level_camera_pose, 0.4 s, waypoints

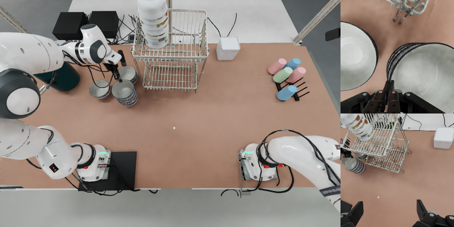R 416 255 305, -41 84 37, 90 29 33, 89. L -359 770 542, 7 99 -15, 35 -16 -92, 4. Camera 936, -1 93 36, 100 2 0
R604564326459584537590529533089 L410693386507599485535484408004

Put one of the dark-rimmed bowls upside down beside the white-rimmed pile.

R568561329459583538590530532089 L420671377524595481539472412000
